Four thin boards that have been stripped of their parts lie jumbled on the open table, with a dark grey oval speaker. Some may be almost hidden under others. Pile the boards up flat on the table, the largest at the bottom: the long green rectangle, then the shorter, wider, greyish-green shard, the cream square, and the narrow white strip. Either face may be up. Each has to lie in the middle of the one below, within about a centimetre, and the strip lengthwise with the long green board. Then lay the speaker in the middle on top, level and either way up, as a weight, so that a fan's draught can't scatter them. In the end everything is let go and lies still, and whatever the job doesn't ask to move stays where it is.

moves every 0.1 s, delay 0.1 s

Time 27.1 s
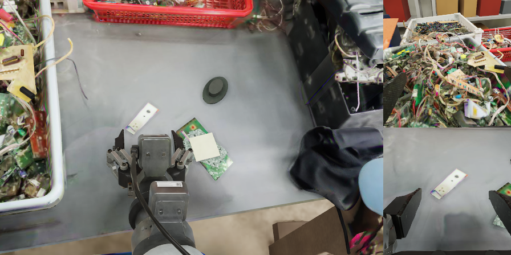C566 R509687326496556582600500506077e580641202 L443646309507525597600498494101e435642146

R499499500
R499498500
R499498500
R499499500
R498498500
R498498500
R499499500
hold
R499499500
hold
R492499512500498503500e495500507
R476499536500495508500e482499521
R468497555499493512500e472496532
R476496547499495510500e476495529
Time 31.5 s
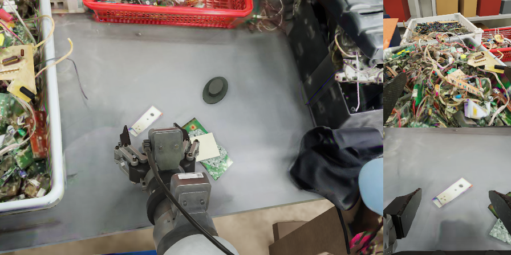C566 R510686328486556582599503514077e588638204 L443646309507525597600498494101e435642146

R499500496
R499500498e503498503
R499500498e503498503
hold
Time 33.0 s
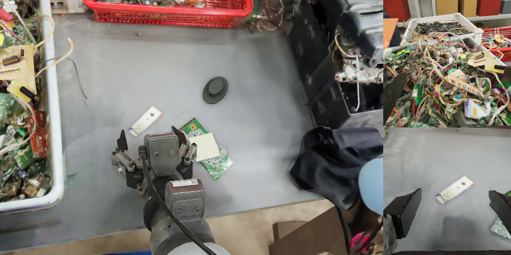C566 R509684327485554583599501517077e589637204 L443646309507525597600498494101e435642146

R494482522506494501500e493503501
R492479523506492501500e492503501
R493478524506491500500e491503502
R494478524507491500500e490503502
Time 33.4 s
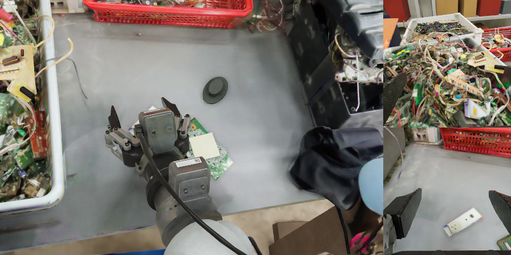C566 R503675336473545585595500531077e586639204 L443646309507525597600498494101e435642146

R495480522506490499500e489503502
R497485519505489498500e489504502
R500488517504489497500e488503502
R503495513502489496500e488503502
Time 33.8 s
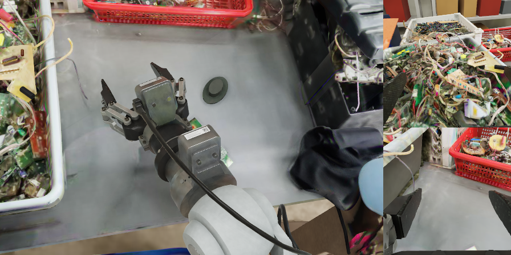C566 R500668342461539583589495545077e582640205 L443646309507525597600498494101e435642146

R505501509500489496500e487503502
R508507504498490496500e487503502
R511513500496490496500e487503502
R512518496494490496500e487503502
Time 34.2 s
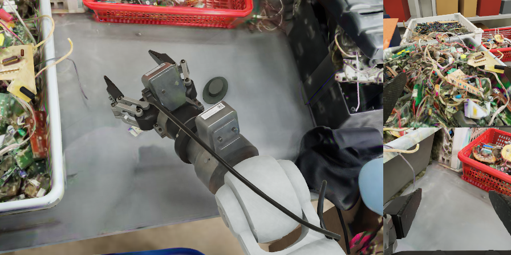C566 R500668344449542575579489560077e577641205 L443646309507525597600498494101e435642146

R514521493493492496500e488502502
R514522489492493496500e489502502
R514524486491493497500e489502501
R514523485490494498500e490502502
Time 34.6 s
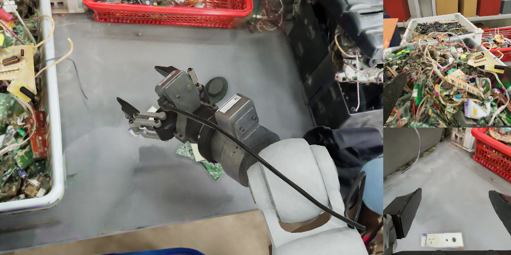C566 R504676340442553563569491572077e573642206 L443646309507525597600498494101e435642146

R514521485491495499500e491501502
R511518485492496499500e492501501
R509516487493497499500e494501501
R506512490494498500500e495501501
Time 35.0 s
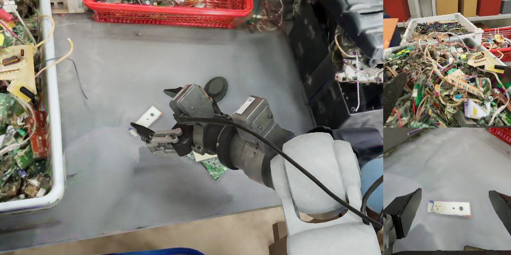C566 R508684334440561551563497578077e570642206 L443646309507525597600498494101e435642146

R504507494496499500500e497500500
R502503498e498500500
hold
hold
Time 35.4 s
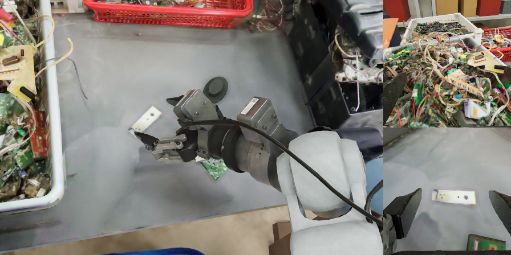C566 R510686332439563548562500579077e569642207 L443646309507525597600498494101e435642146

R501502499
R501502499
R501502499
R501502499
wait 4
R497505501
R495510503
R494515504
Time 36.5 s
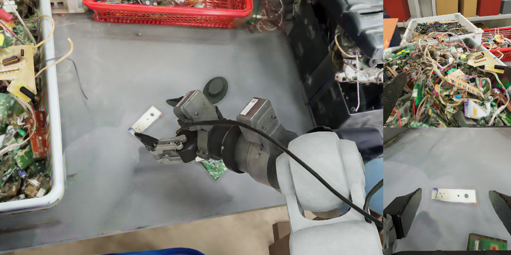C566 R509688332439564547562501579077e569642207 L443646309507525597600498494101e435642146

R495517505e506497505
R496514502e511497504
R500511500
R499505501
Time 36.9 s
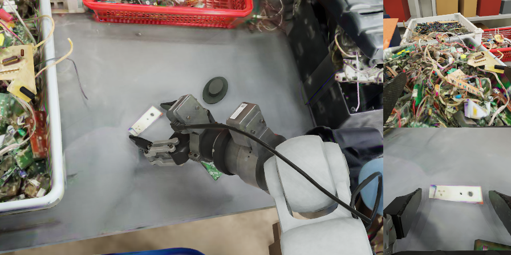C566 R508694333439564547562501579077e570642208 L443646309507525597600498494101e435642146

R499503501
R500502501501500500470e510498501
R499502500500500500470e512497501
R501502499500499499478
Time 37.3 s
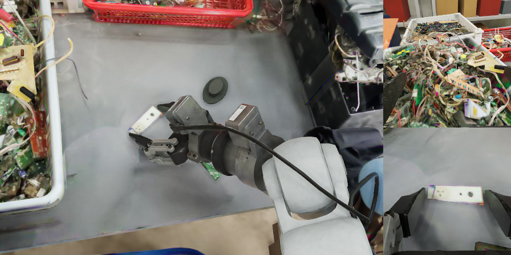C566 R508694334439563548562501578064e571641209 L443646309507525597600498494101e435642146

R500502499500500499488
R500498499500500500488
R500495498500500500488e510497501
R500487499e513497501
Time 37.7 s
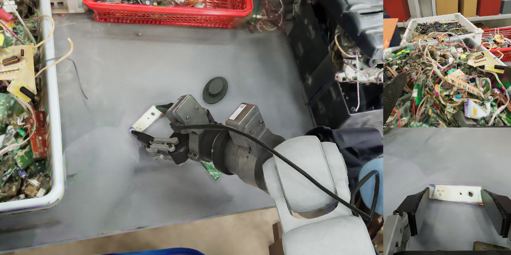C566 R508693333439563548562501578060e573641209 L443646309507525597600498494101e435642146

R500480500
R497481501
R497485501
R499493500
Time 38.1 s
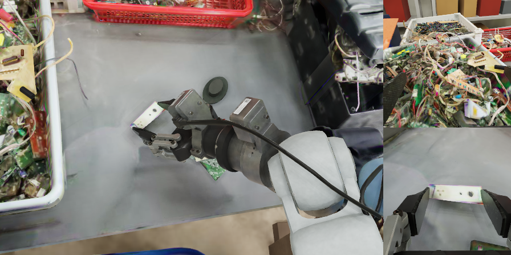C566 R508689333439563548562501578060e576640209 L443646309507525597600498494101e435642146

R499496501
R499498501
R499498500
R499498500
R499498500
R499498501
R499498501
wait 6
R500499501e500500501
R499498503501501500490e500500501
R497496507502503500490e499500500
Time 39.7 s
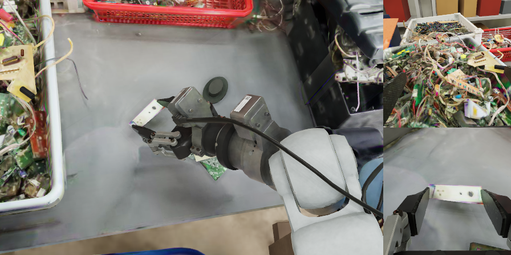C566 R508687334439563548562500578060e576640209 L443646309507525597600498494101e435642146

R496493511504504501490e498501500
R494491514505505502490e498501499
R493489516506507502490e497501499
R493487517506508502490e496502499
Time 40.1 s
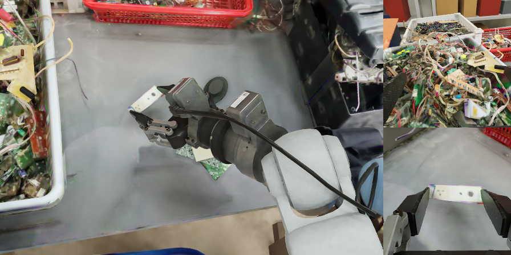C566 R507684339442559556568497573060e576640209 L443646309507525597600498494101e435642146

R493485517506509503490e496502499
R495485518507510503490e496502498
R495485518507511503490e495502498
R497485517506512504490e495502498
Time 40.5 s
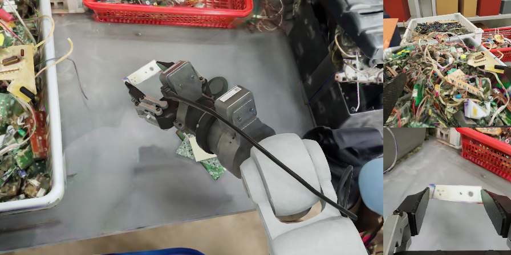C566 R505677348449550570578493562060e574640209 L443646309507525597600498494101e435642146

R499484515505514504490e495502498
R502485513505515504490e495502497
R503487510504515505490e494502497
R507490507503516505490e494502497
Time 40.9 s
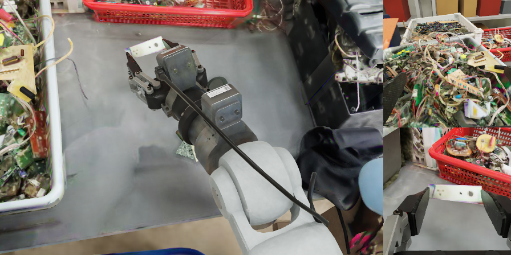C566 R507670355463541583590495543060e573641209 L443646309507525597600498494101e435642146

R509493503502517505490e494502497
R509496499500517505490e494502497
R511501495499517504490e494502497
R513503491498517504490e494502497
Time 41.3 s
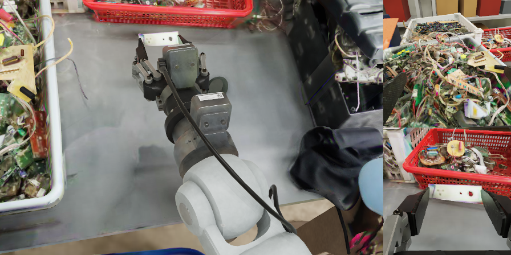C566 R513668357483538591598501518060e570642208 L443646309507525597600498494101e435642146

R513508486496517504490e495502497
R513511482495516504490e495502497
R512513479494515503490e495502497
R512516476493515503490e494502497
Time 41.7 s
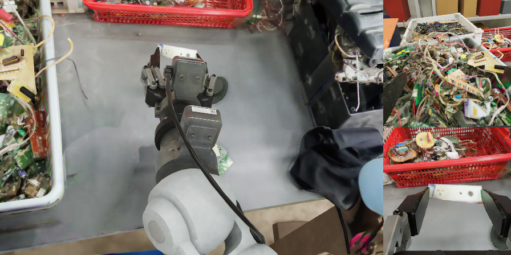C566 R521672350506545589599506490060e568642207 L443646309507525597600498494101e435642146

R509516473493514502490e494502498
R508517471493513501490e495502498
R507517470492512501490e495501498
R506517470492511501490e496501498
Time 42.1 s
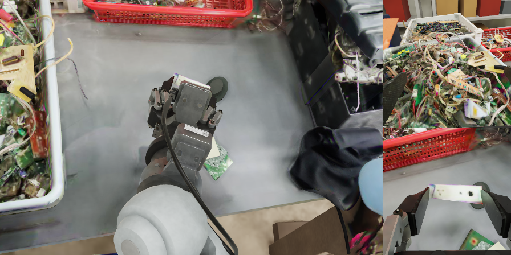C566 R526678341521553582596506471060e567643206 L443646309507525597600498494101e435642146

R505514472493510501490e496501498
R503513474493508500490e496501498
R502511477494506500490e497501498
R501508481495505500490e498501498
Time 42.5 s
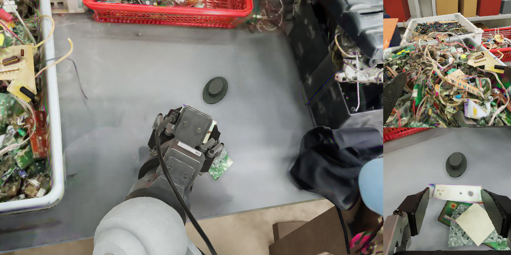C566 R529683330532561572591502458060e565643206 L443646309507525597600498494101e435642146

R501506485496504500490e498501498
R499504491e499501499
R499502496e500500499
R499501498
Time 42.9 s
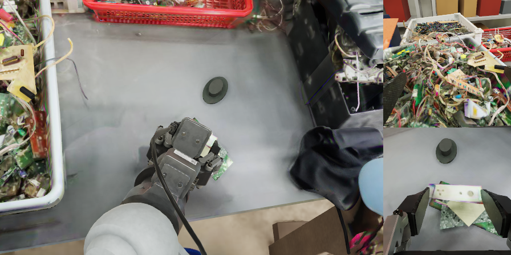C566 R530685325535564568589500454060e565643206 L443646309507525597600498494101e435642146

hold
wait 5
R502501498500503500490
R503501498500506500490
R506503497500511500490
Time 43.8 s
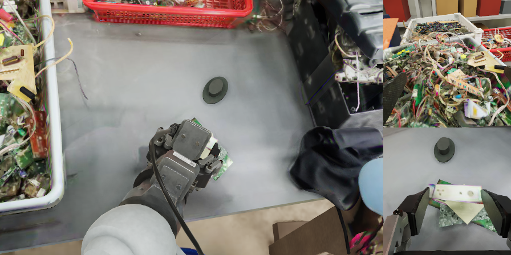C566 R530686324537564567587500451060e563643206 L443646309507525597600498494101e435642146

R510503497500516500490
R508508498500514500490e483495515
R506512500499511500490e490495515
R505512501499505499490
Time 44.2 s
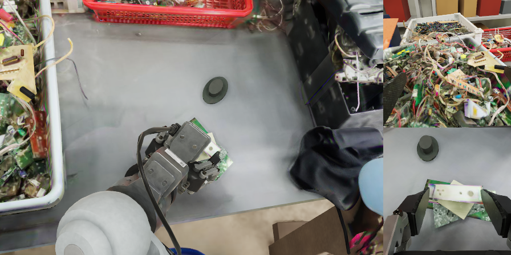C566 R533689323550564558576501434060e556642209 L443646309507525597600498494101e435642146

R501510501
R501507500
R501504500
R501502501e505497506
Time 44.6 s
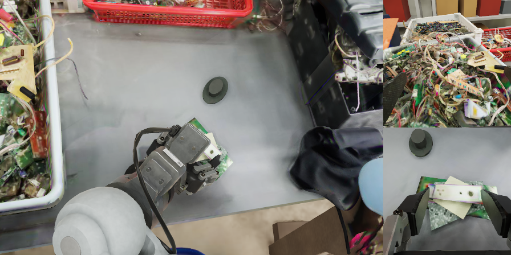C566 R533691323550565557575501434060e556642211 L443646309507525597600498494101e435642146

R501502501e506497507
R502499502501500499514
R501499501500500499513
R501499501500500499510
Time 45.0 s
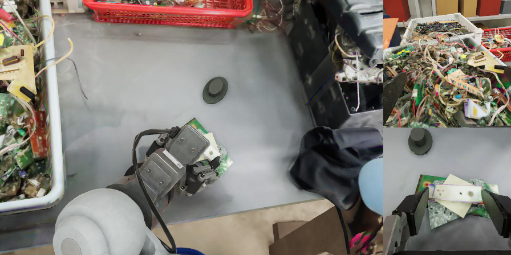C566 R533692323550564558575501434065e557641212 L443646309507525597600498494101e435642146

hold
hold
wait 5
R500494501
R500489502
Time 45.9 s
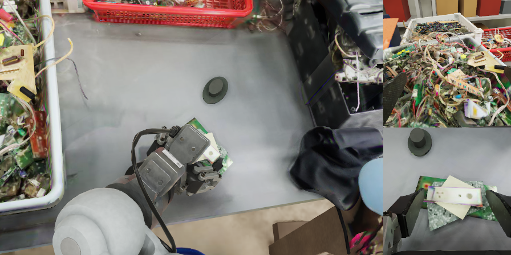C566 R534691323551564557575500434071e557641212 L443646309507525597600498494101e435642146

R502485517502498499465
R506485531503496498465
R511489541504494497475
R512493545504493497492e512486526
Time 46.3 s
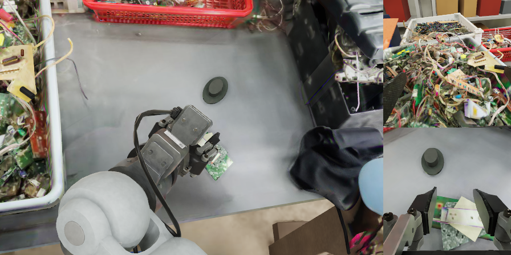C566 R534686332549561562578501437041e558639216 L443646309507525597600498494101e435642146

R511497537503495497500e511486524
R509496529502496497500
R503499517501497498500
R503500509
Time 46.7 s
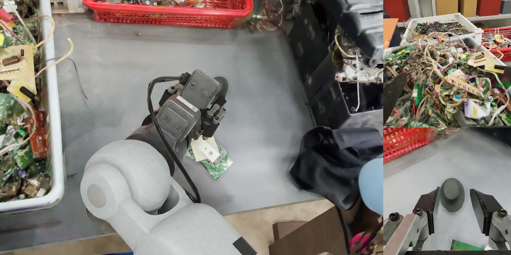C566 R537684345546557568582501443037e561635224 L443646309507525597600498494101e435642146

R501501503
Re504497504
Re504497503
hold
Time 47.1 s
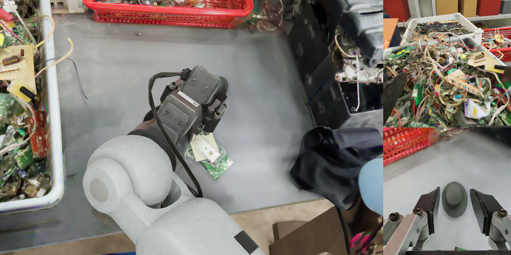C566 R537684347546556568583500444037e561634226 L443646309507525597600498494101e435642146

hold
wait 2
R503504503
R505508506
R506513507
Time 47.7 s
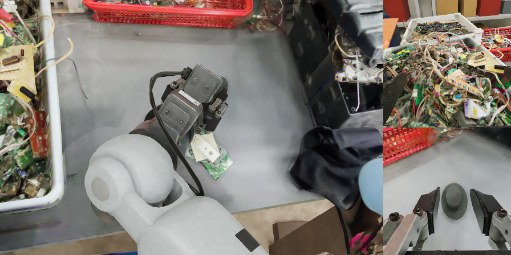C566 R538686348546556569583500444037e561633227 L443646309507525597600498494101e435642146

R506516507
R503514504e503495507
R501510501e505495507
R500504501
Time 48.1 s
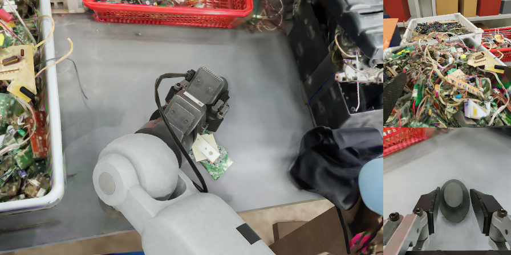C566 R539691350546557568583501444037e561632228 L443646309507525597600498494101e435642146

R500503500
R500502500500500500471
R499502500500499500471
R499501500500499500481e506496505
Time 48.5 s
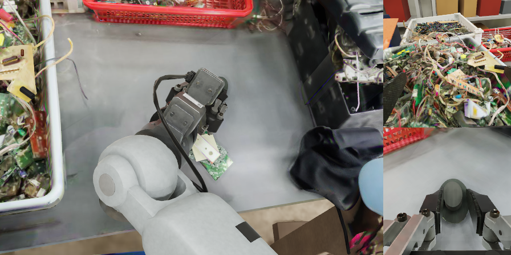C566 R539692350547556568583500444024e562631229 L443646309507525597600498494101e435642146

R499500500500500500489e506495506
R499496500500500500489
R499493500500500500489
R499485501
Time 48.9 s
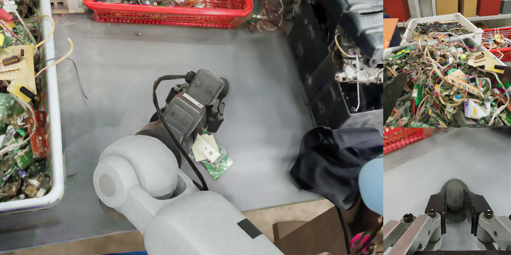C566 R540691350547556568582500443021e563630231 L443646309507525597600498494101e435642146

R498479501
R497481502
R497487502e508495505
R498494501e506495505
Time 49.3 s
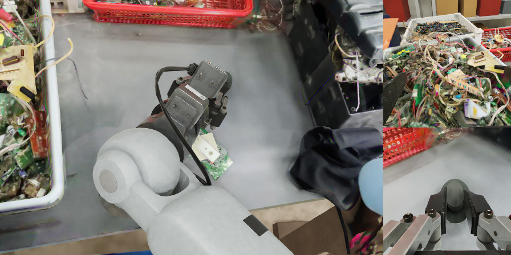C566 R539686349547557568582500443021e565629231 L443646309507525597600498494101e435642146

R499495502
R498498501
R498499500
hold
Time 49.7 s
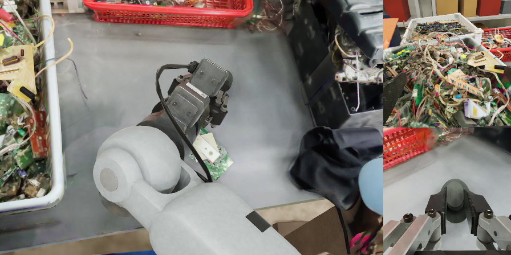C566 R539685350547556568583500444021e567628232 L443646309507525597600498494101e435642146

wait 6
R499500495
R497499489
R493499474
R489499462
R484502453
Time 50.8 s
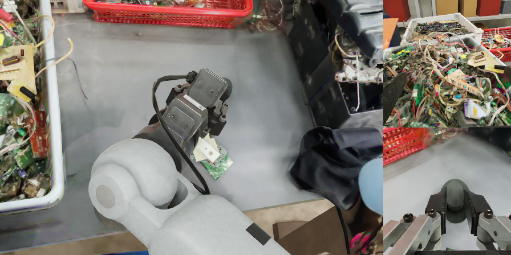C566 R539683343547556568582500443021e569630229 L443646309507525597600498494101e435642146

R483502449
R486507459
R489511472
R496512487e496510484
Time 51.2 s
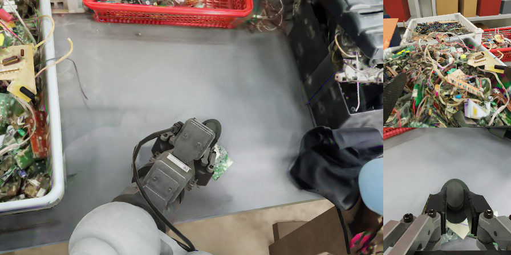C566 R533685325546556568583501444021e572635220 L443646309507525597600498494101e435642146

R499511495e494509486
R501509498
R502505499
R502503500
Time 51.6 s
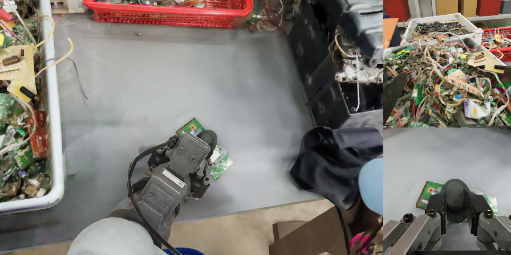C566 R533688323546556569583501444021e571637217 L443646309507525597600498494101e435642146

R501502500
R501502500500500500514
R501501500501500500513e495505492
R501501500500500500510e495505492
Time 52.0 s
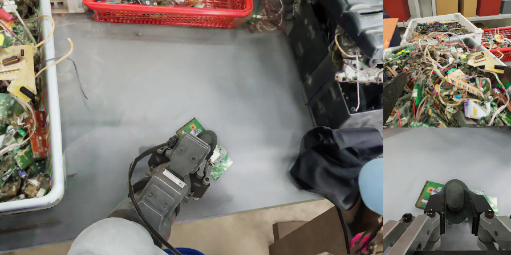C566 R533688324546556569583501444026e571638217 L443646309507525597600498494101e435642146

R501504497
hold
hold
hold
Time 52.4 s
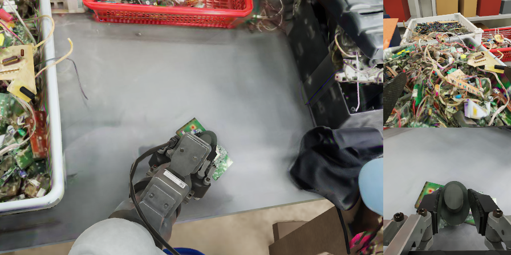C566 R533688324546556569583501444032e570639215 L443646309507525597600498494101e435642146

R500495500
R499489500
R493483500501500500540
R486480501501500500540
R485485502501500500540e485503499
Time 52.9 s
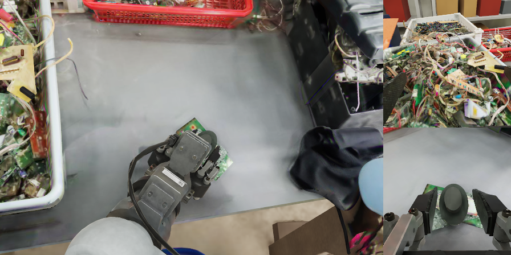C566 R532685323547556568583500444052e570639215 L443646309507525597600498494101e435642146

R488492502501499500538e486504496
R497500499499500500527
R501502499499500500515
hold
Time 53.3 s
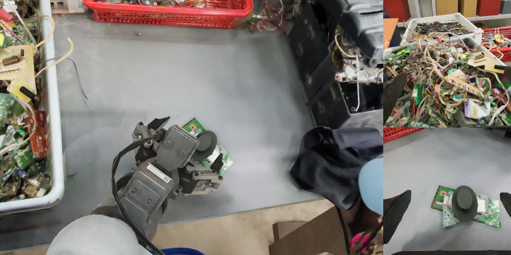C566 R528681323546556569583501444098e566639215 L443646309507525597600498494101e435642146

hold
hold
hold
hold
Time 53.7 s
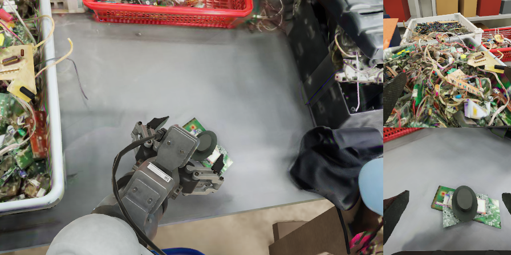C566 R528681323546556569583501444100e566639215 L443646309507525597600498494101e435642146

hold
hold
hold
hold
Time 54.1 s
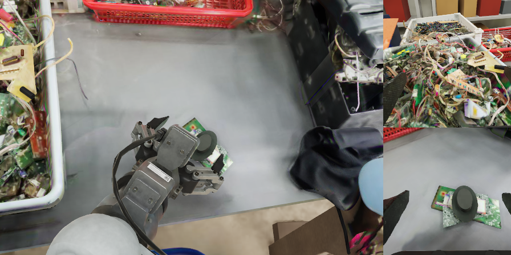C566 R528681323546556569583501444100e566639215 L443646309507525597600498494101e435642146

hold
hold
hold
hold
